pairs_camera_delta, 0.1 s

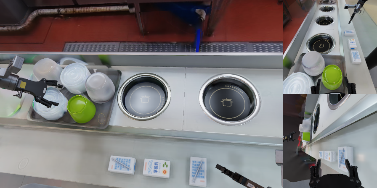R 283 263 766, -66 -27 70, 57 44 70, 69. L -321 3 843, 83 29 47, -4 89 -46, 70. Camera 961, -16 -47 -87

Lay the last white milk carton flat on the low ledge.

R: position x=+0 y=-3 z=-3 rotation rx=+0.2 ry=+0.3 rz=+0.0 grip=+1 | L: position x=+0 y=+0 z=+0 rotation rx=+0.0 ry=+0.0 rz=-0.1 grip=+1
